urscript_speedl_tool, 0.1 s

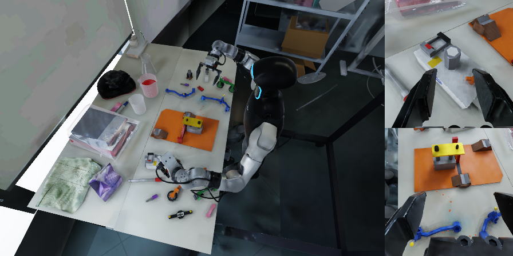R 63 718 735, -38 59 -71, -91 -8 41, 82. L -127 828 342, -58 51 63, 73 -2 69, 40. Camera 902, 0 85 53, 100 0 0

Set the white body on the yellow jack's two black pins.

speedl(in_tool([0.000, 0.000, 0.000, 0.00, 0.00, 0.00]), a=5) # right
rq_move(0) # right
speedl(in_tool([0.021, -0.009, 0.056, 0.05, 0.02, 0.10]), a=5) # left
rq_move(134) # left
